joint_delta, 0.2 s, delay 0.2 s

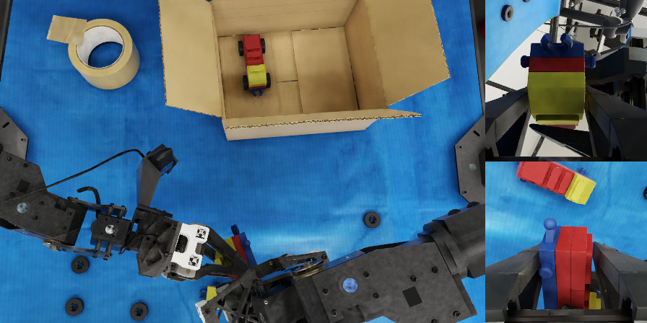R joints 23 19 -10 0 66 -90, -193 -7 161, -10 23 -97, -38 89 25, 31. L joints -22 3 41 -19 -28 -87, -160 12 171, -23 -93 -30, 11 -34 93, 31. Camera -135 11 681, 21 -2 -98, 1 -100 2

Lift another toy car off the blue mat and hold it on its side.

R499491508500490505512 L499500503498503500489
